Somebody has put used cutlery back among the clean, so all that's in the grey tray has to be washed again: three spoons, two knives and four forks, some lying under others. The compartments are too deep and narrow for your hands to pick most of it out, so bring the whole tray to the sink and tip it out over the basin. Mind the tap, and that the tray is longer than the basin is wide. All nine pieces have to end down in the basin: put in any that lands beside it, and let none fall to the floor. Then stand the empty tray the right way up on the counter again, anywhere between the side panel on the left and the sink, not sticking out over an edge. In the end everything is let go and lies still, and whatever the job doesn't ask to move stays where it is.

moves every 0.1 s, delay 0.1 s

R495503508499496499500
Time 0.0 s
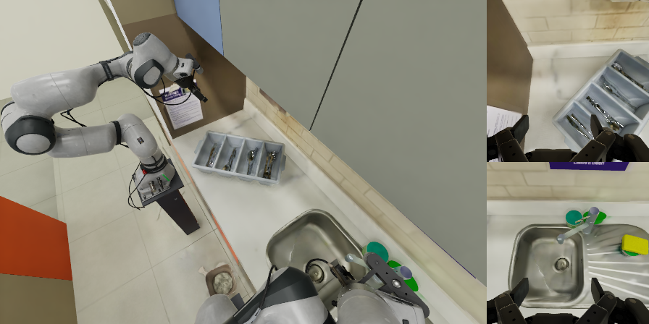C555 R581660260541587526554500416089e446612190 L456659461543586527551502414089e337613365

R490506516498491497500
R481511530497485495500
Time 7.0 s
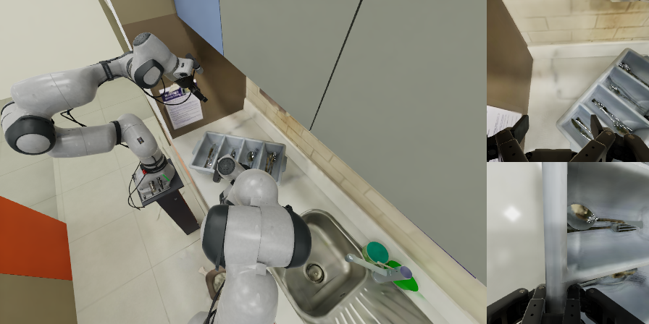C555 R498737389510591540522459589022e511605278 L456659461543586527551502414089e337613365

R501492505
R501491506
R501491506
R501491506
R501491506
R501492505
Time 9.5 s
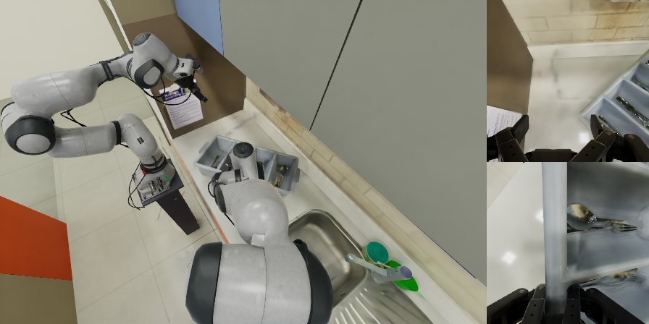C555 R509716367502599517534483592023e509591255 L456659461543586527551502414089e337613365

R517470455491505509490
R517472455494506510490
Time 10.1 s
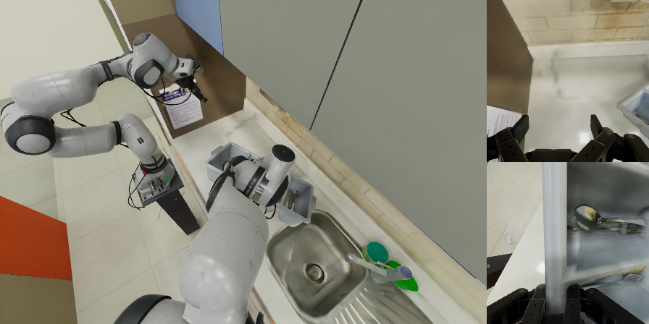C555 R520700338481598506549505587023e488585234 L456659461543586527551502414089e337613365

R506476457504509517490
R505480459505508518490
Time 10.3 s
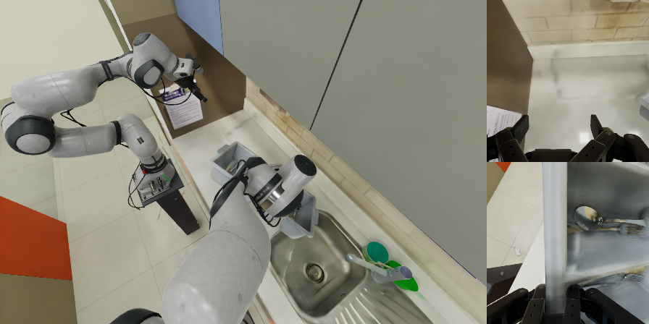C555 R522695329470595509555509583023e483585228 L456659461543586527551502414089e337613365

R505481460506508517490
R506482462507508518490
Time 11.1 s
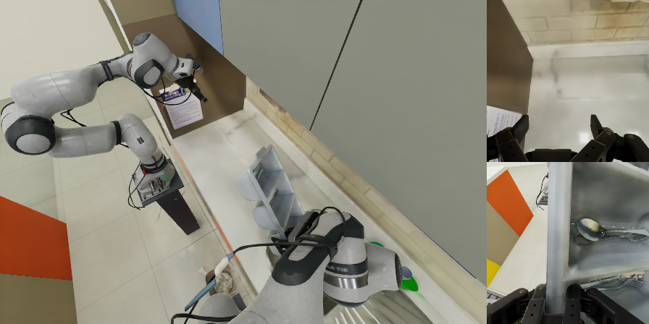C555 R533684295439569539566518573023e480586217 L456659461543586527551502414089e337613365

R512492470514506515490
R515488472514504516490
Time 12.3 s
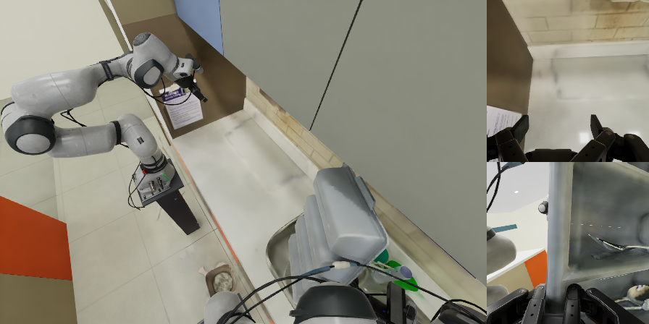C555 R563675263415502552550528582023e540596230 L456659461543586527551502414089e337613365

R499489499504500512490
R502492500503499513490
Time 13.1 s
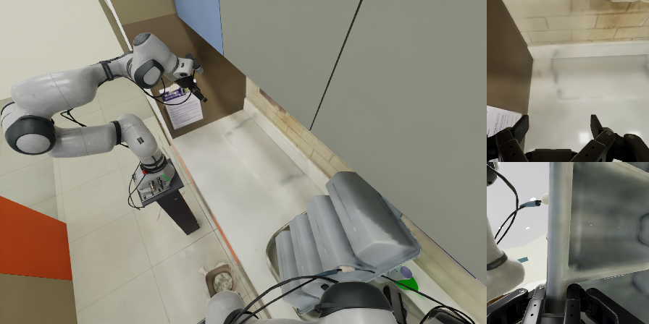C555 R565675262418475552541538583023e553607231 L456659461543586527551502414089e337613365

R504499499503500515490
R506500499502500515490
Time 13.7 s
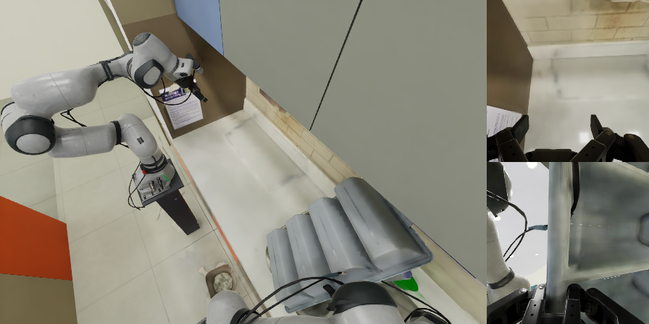C555 R567678262427454551530545584023e563617232 L456659461543586527551502414089e337613365

R503495499501500504490
R501493499
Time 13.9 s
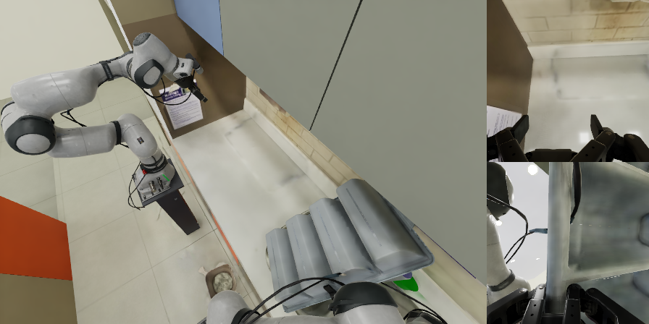C555 R568678262429452551529546584023e564619232 L456659461543586527551502414089e337613365

R500495499502499503490
R499496499502499503490
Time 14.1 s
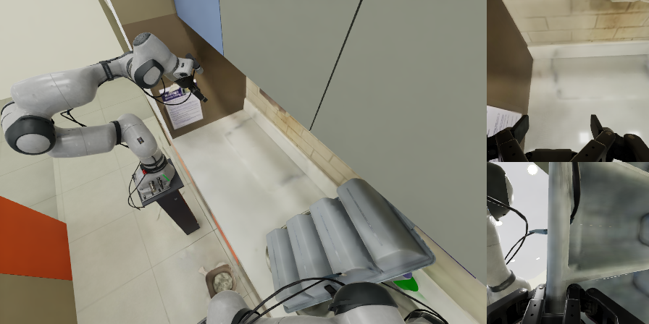C555 R568678262429452551529546584023e564619232 L456659461543586527551502414089e337613365

R500496499501499503490
R500496498
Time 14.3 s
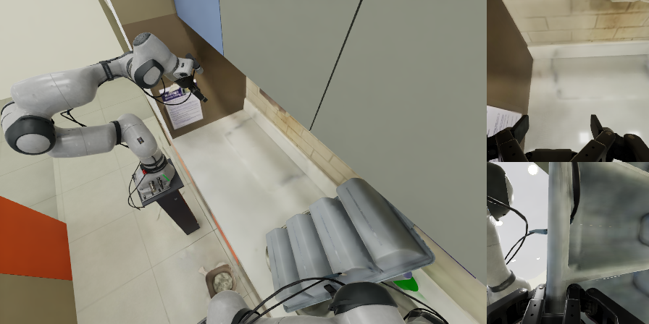C555 R568678262429452551529546584023e564619232 L456659461543586527551502414089e337613365

R500496498
R500496498
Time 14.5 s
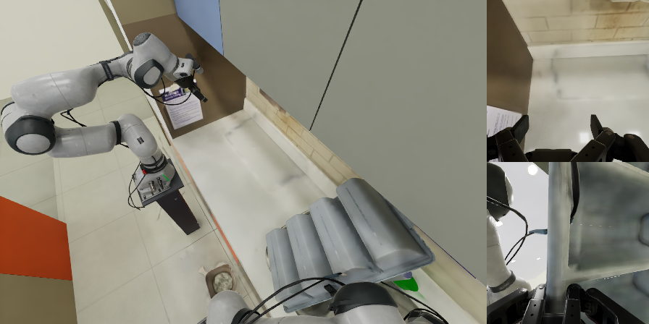C555 R568678262429452551529546584023e564619232 L456659461543586527551502414089e337613365

R500496498
R500496498
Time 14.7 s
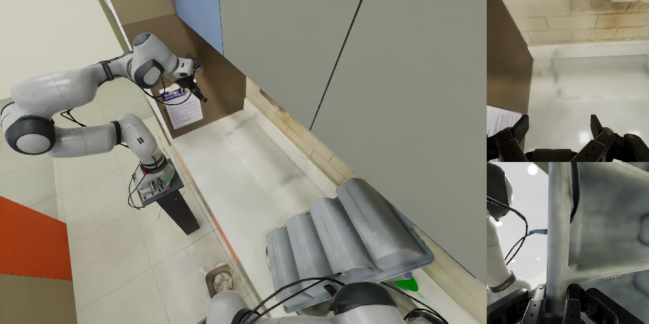C555 R568678262429451551528546584023e564619232 L456659461543586527551502414089e337613365

R500498499
hold
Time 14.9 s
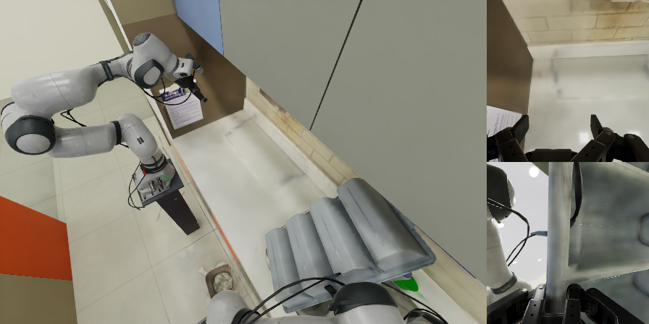C555 R568677262429450550528546584023e564619232 L456659461543586527551502414089e337613365

hold
hold
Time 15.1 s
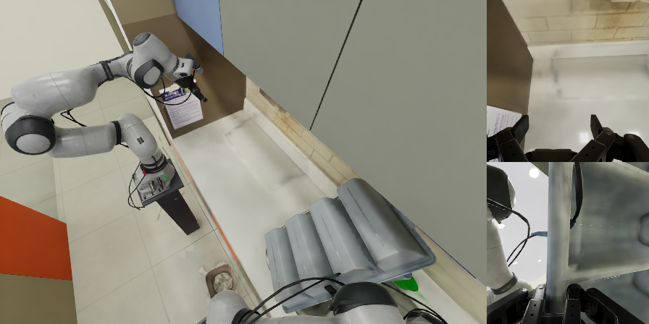C555 R568677262429450550527546585023e564619232 L456659461543586527551502414089e337613365

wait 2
R496497500500501495490
R492494500500502490490
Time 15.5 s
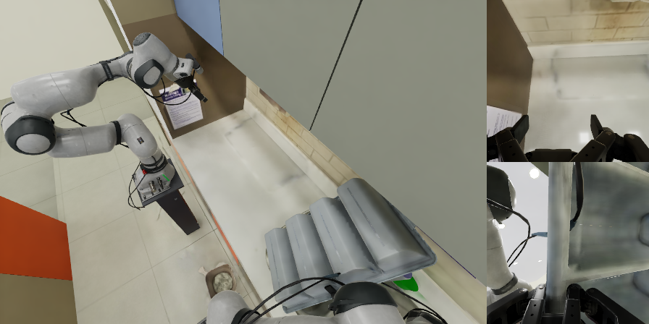C555 R568677262429450550528545585023e564618232 L456659461543586527551502414089e337613365

R485490501498503483490
R481489502497504479490
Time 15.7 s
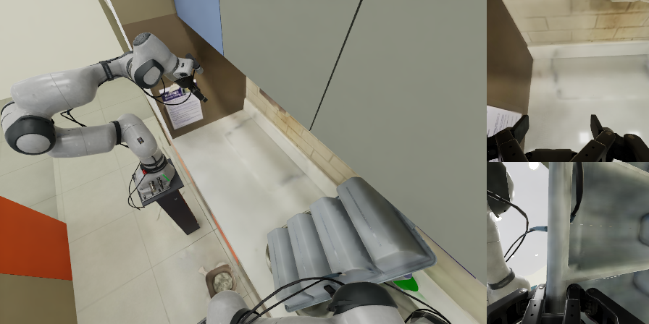C555 R567676262426457551533543584023e561614231 L456659461543586527551502414089e337613365

R479493504496504477490
R479495505495503478490
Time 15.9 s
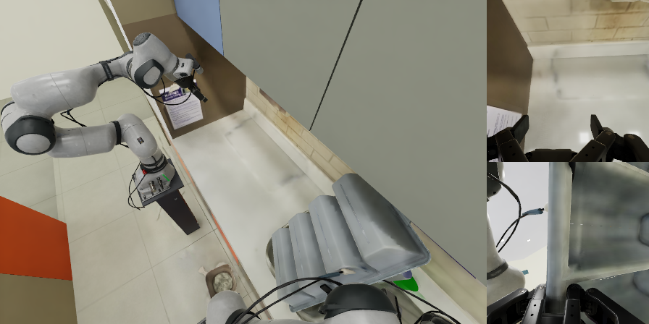C555 R563673262422470554542538582023e553606230 L456659461543586527551502414089e337613365

R479500508494502479490
R480502509494503478490
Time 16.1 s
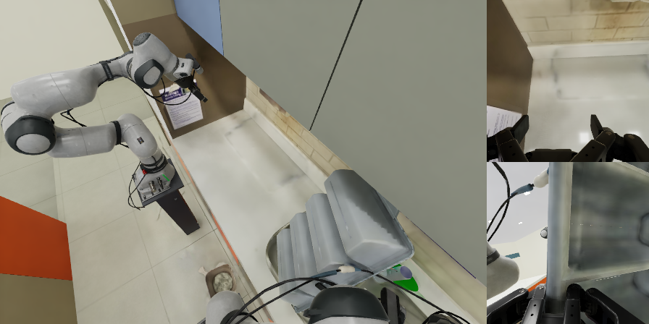C555 R559673264419485557550534580023e543598229 L456659461543586527551502414089e337613365

R480505510493503478490
R481506509492502478490
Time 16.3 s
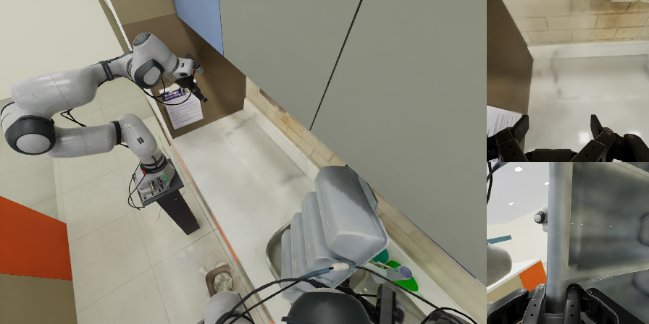C555 R555673266419501558556529578023e532592227 L456659461543586527551502414089e337613365

R480510512491502479490
R480512516490502480490
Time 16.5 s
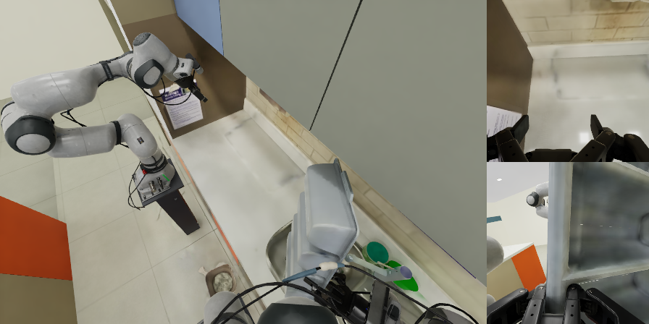C555 R551674267421517558561524576023e519587224 L456659461543586527551502414089e337613365

R473515527489503480490
R467516536488503480490
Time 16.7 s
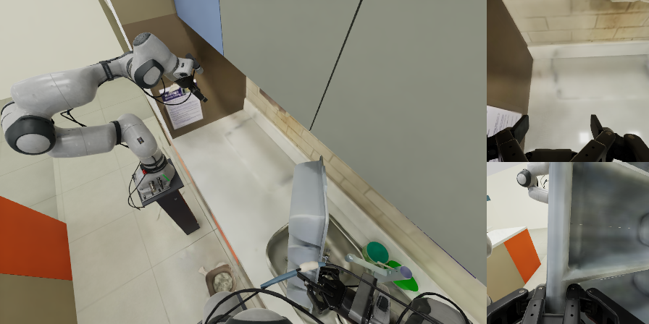C555 R547677271425532557565520574023e506585221 L456659461543586527551502414089e337613365

R468515543487501480490
R474514544487499481490
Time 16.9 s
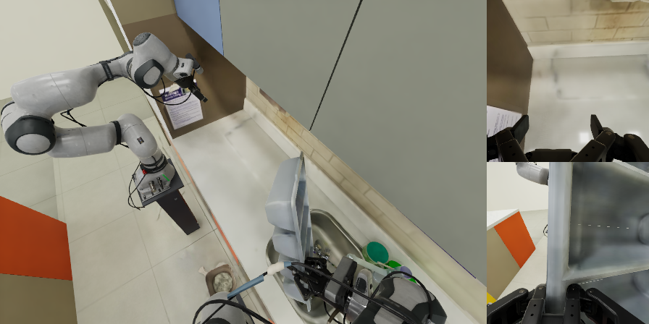C555 R539680279430548554567517572023e490585217 L456659461543586527551502414089e337613365

R482510547487497482490
R483508550487497482490
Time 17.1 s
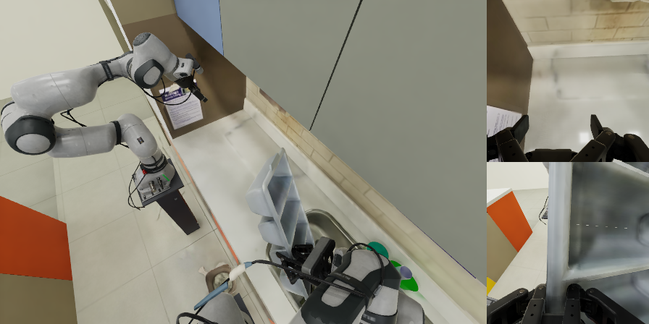C555 R533683287436562546567515572022e479587214 L456659461543586527551502414089e337613365

R483508554487497482490
R484510557488498481490
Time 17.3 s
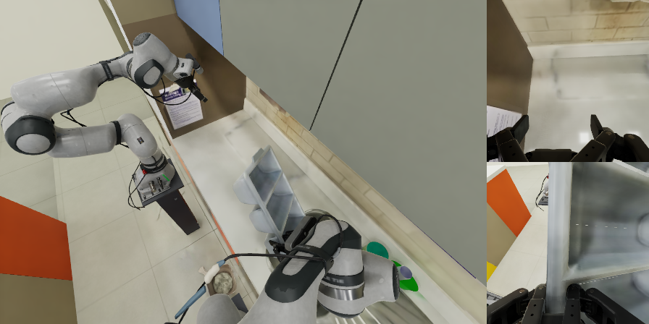C555 R529685297443573537566514573022e475588213 L456659461543586527551502414089e337613365

R492513560489501483490
R501514563491504484490
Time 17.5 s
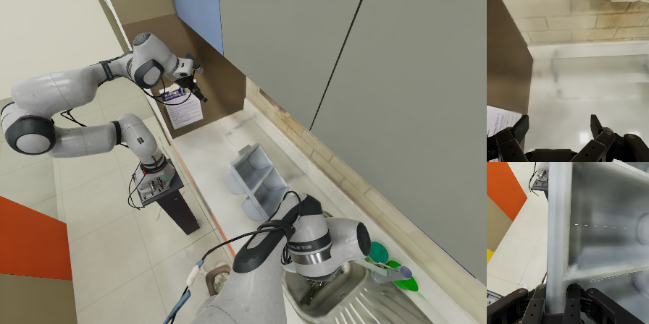C555 R524688309452583528566513574022e474588214 L456659461543586527551502414089e337613365

R507514564492505486490
R508513564492505486490
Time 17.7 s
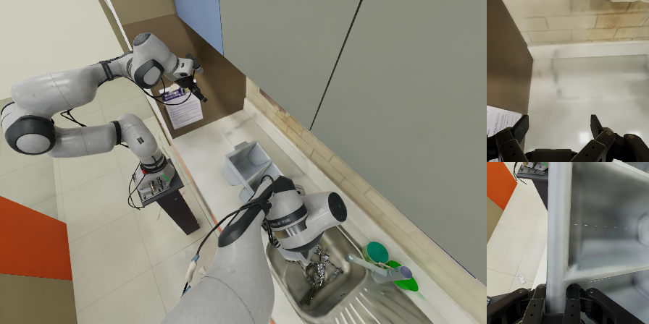C555 R524691321462589523569511571022e478587219 L456659461543586527551502414089e337613365

R507514564493506487490
R507514564494507487490
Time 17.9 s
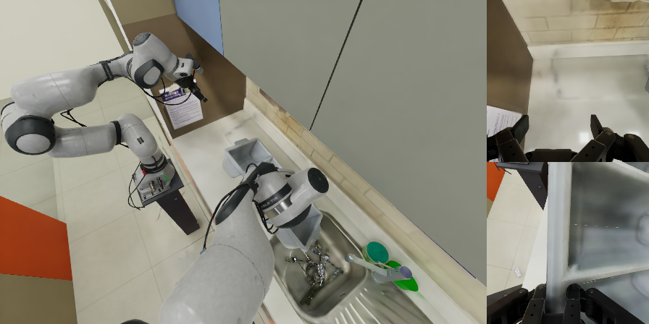C555 R524695333471594518572509569022e484585227 L456659461543586527551502414089e337613365

R503517563494507488490
R497518563494506488490
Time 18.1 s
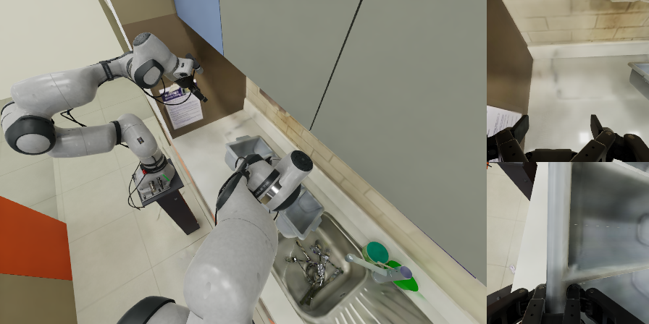C555 R524699345479597514576507565022e493585236 L456659461543586527551502414089e337613365

R491525558497506486490
R488531554500506484490
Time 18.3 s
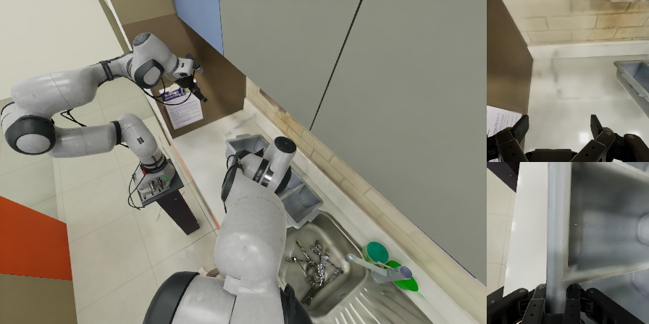C555 R522704356487599509578504562022e503587245 L456659461543586527551502414089e337613365

R486539549504506483490
R486541547506505483490
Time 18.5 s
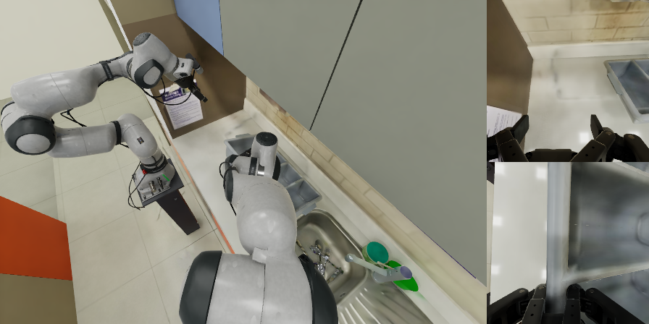C555 R518712366499600509581496559022e511591254 L456659461543586527551502414089e337613365

R493541542508504483490
R494540538509503483490
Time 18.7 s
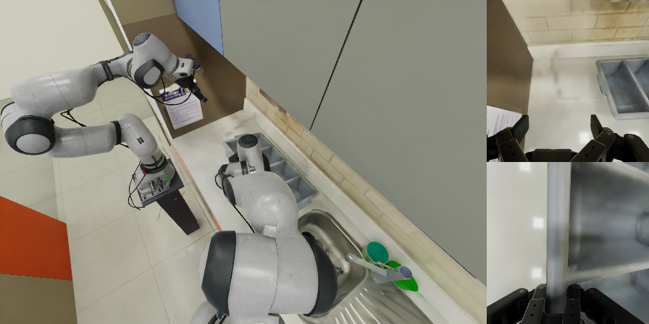C555 R515722373511599511581485556022e515596263 L456659461543586527551502414089e337613365

R496534531510502486490
R497531526510502488490
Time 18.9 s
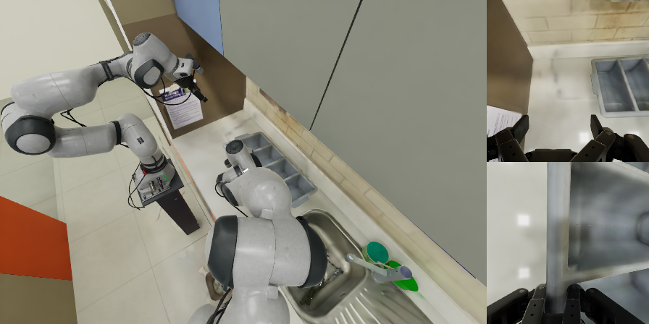C555 R514731379522596515580473554022e515601272 L456659461543586527551502414089e337613365

R499524519508501492490
R498520516507500493490
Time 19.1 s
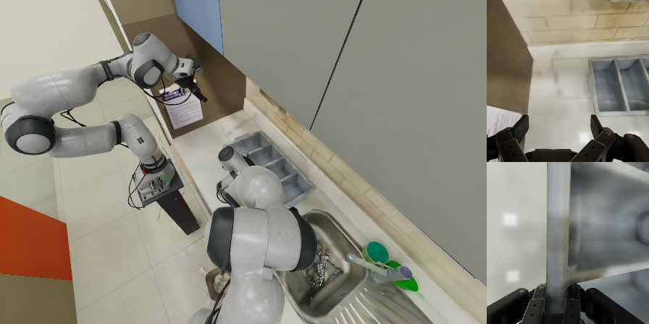C555 R514738382530593519578464551022e513605277 L456659461543586527551502414089e337613365

R496513512505499497490
R497510508504500498490
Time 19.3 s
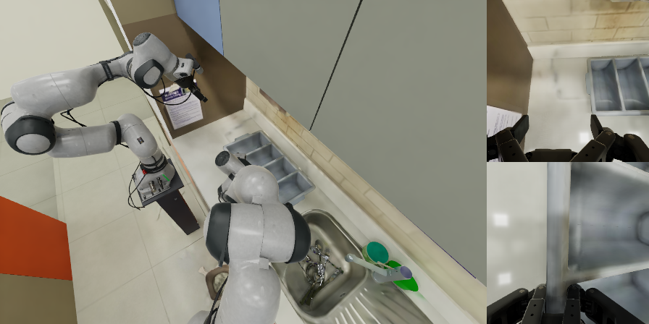C555 R514742384534591522576459550023e512608281 L456659461543586527551502414089e337613365

R498506506
R498505505
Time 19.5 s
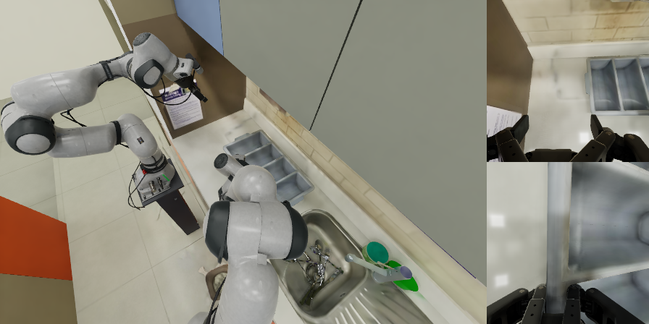C555 R514744385536591523576458549023e511609282 L456659461543586527551502414089e337613365

R496502504
R496502503
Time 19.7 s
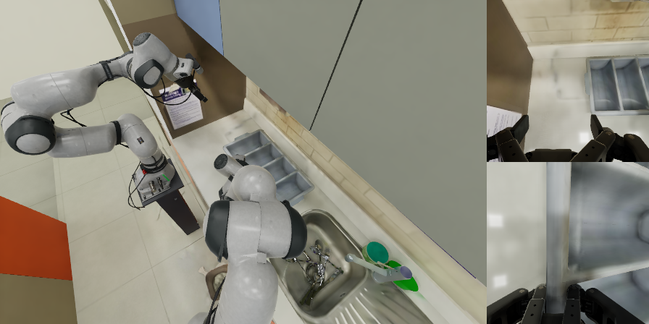C555 R515745385536590523576457549023e511610283 L456659461543586527551502414089e337613365

R496502503
R496502503
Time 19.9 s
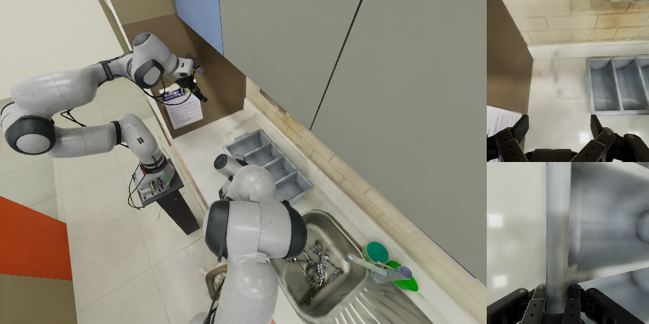C555 R515745386536590523576457549023e511610283 L456659461543586527551502414089e337613365

R496502503
R496502503
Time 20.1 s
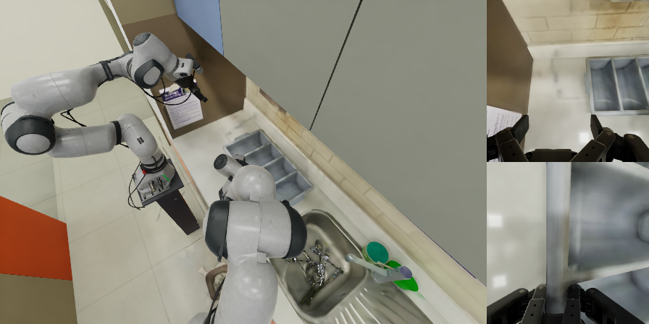C555 R515745386536590524576457549023e511610283 L456659461543586527551502414089e337613365

R496502503
R497502502
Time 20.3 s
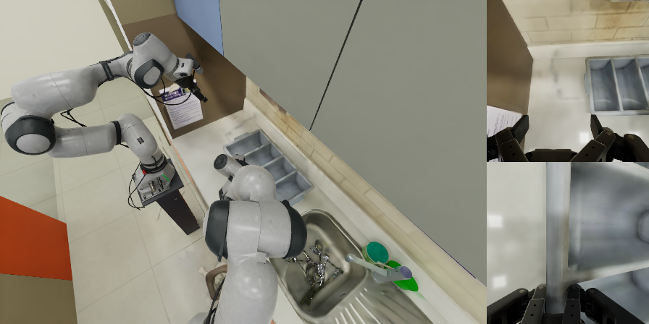C555 R514745386536590524576457549023e511610283 L456659461543586527551502414089e337613365

R500500500
hold
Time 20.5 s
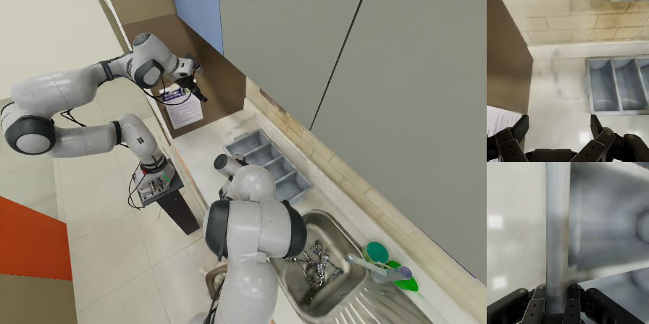C555 R514745386536590524576457549023e511610283 L456659461543586527551502414089e337613365

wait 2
R500500500500500500534
R500500500500500500534
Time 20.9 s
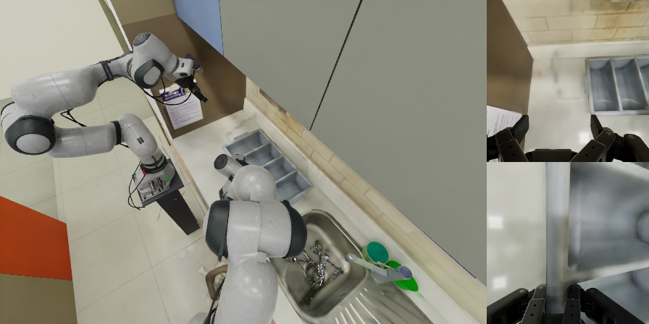C555 R514745386535590525576457549023e511610283 L456659461543586527551502414089e337613365

R500500500500500500534
R500499500500500500525
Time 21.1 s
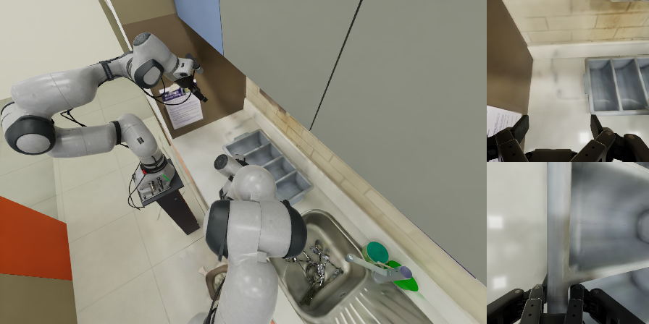C555 R514745386535590524576457549035e511610283 L456659461543586527551502414089e337613365

R500498500500500500516
R500498499500500500508
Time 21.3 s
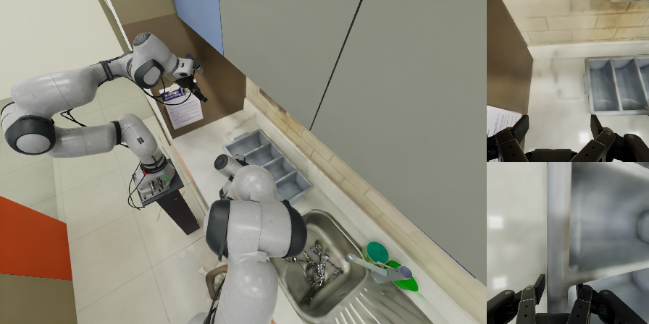C555 R514745386535590524576457549053e511610283 L456659461543586527551502414089e337613365

R500498499
R500498499
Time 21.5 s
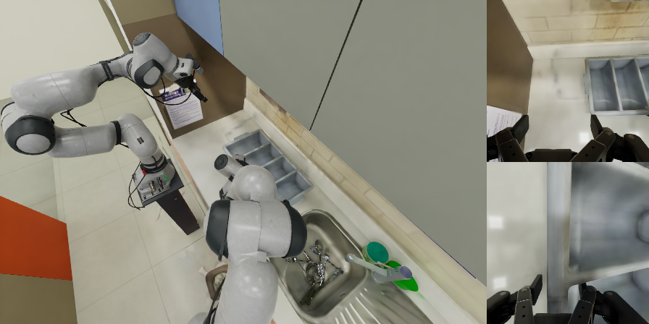C555 R514745386535590525576457549056e511610283 L456659461543586527551502414089e337613365

R500498499
R500498499
R500498499
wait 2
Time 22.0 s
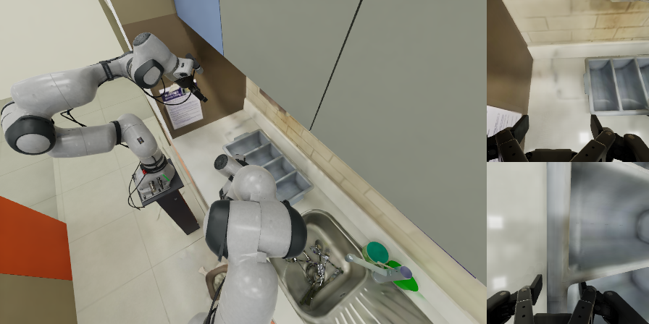C555 R514745386535590525576457549056e511610283 L456659461543586527551502414089e337613365

R497490495
R494480491
